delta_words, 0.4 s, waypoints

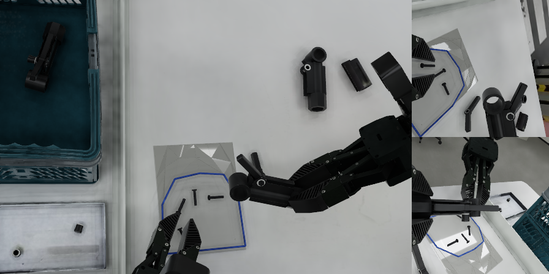R 313 721 138, -74 56 -37, 13 66 74, 30. L 155 786 96, 33 57 75, 92 0 -40, 16. Camera 846, 23 93 28, 97 -24 0

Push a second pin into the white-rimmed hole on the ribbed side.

R left 10 down 8 near 2 tipnear 24 cw 26 tipright 1 close 30 L down 16 away 10 ccw 1 close 1
